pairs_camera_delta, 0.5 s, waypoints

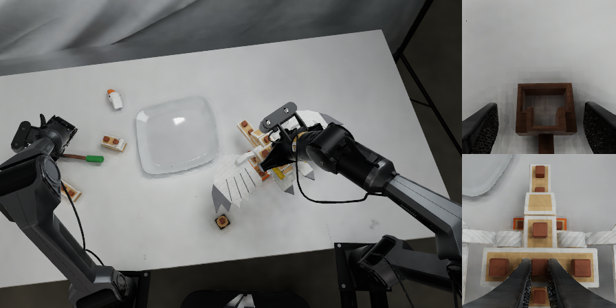R 112 -18 727, -25 -3 97, 82 -54 19, 13. L -555 1 928, -59 26 76, 13 -90 41, 65. Camera 840, -6 -40 -92

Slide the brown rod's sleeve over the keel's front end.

R: position x=+0 y=+0 z=+0 rotation rx=-0.4 ry=+0.2 rz=+0.0 grip=-13 | L: position x=-6 y=-3 z=+4 rotation rx=+1.3 ry=+0.1 rz=+0.1 grip=-4
